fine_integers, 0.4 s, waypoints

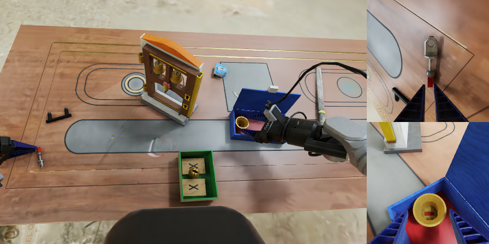R 452 -322 57, 49 65 -59, 80 -60 1, 63. L 373 436 21, 25 -59 -77, -36 68 -64, 15. Camera 141 -7 723, 43 -10 -90, -5 -99 9
45242,-32249,5736,-22236,-11197,-11364,6299,37291,43646,2119,-6574,27698,-10206,1524

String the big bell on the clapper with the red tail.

45803,-31632,4980,-22285,-11192,-11369,5986,37480,43137,1530,-6619,27710,-10222,1261
